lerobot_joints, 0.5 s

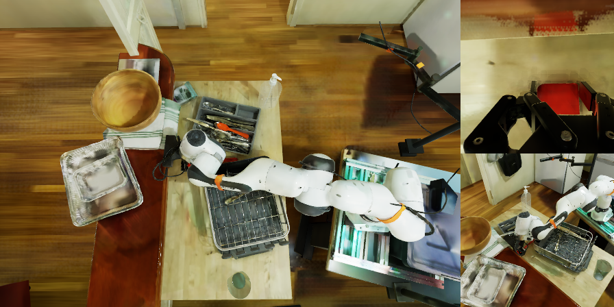R joints 11 71 -27 -46 37 128 153, 866 -10 23, 29 8 -95, 20 -98 -2, 56. Camera 565 249 1239, 7 -28 -96, -97 -26 0
{"j1.pos": 10.6, "j2.pos": 71.4, "j3.pos": -26.9, "j4.pos": -45.8, "j5.pos": 37.0, "j6.pos": 128.2, "j7.pos": 153.3, "grip.pos": 66}

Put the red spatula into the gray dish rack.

{"j1.pos": 10.9, "j2.pos": 72.5, "j3.pos": -28.6, "j4.pos": -43.3, "j5.pos": 37.6, "j6.pos": 127.6, "j7.pos": 154.7, "grip.pos": 18}
